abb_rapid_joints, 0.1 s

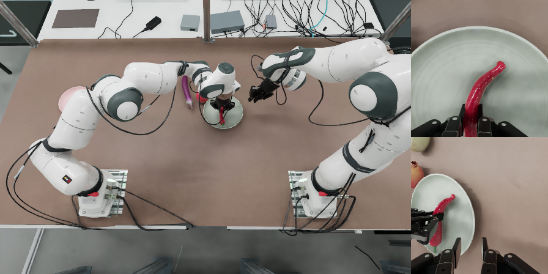R joints 21 7 5 -139 49 146 -23, 427 -247 116, -6 46 -89, 9 -88 -46, 32. L joints -39 56 -23 -74 22 125 -59, 413 -87 28, 0 0 -100, -15 -99 0, 18. Camera -228 -14 1127, 40 2 -92, 0 -100 -2
T_ROB_R: MoveAbsJ [21.0,7.4,5.1,-139.3,48.7,146.3,-22.7], vmax, fine, tool0;
T_ROB_R: g_MoveTo 32.3;
T_ROB_L: MoveAbsJ [-38.5,56.3,-23.3,-74.5,22.2,124.9,-58.6], vmax, fine, tool0;
T_ROB_L: g_MoveTo 17.9;

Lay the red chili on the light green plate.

T_ROB_R: g_MoveTo 31.7;
T_ROB_L: MoveAbsJ [-38.4,56.1,-23.5,-74.6,22.1,124.4,-58.4], vmax, fine, tool0;
T_ROB_L: g_MoveTo 0.0;
